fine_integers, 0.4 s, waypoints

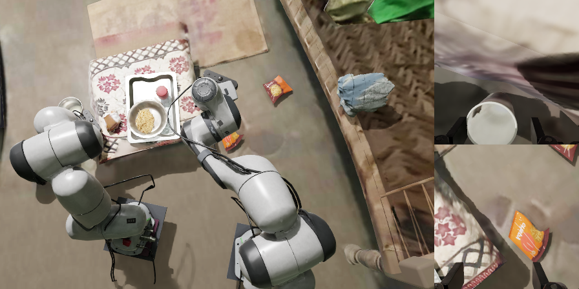R 491 13 370, 21 -4 -98, -21 -98 0, 68. L 309 583 72, 0 0 -100, -67 -74 0, 66. Camera 126 -71 1461, 20 4 -98, 21 -98 0
49069,1327,37048,30851,-3213,3287,6770,30904,58334,7177,-29298,11221,-24,6579

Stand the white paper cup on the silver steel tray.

49089,1290,37043,30773,-3342,3216,6775,31212,58808,5177,-29343,11349,76,6641
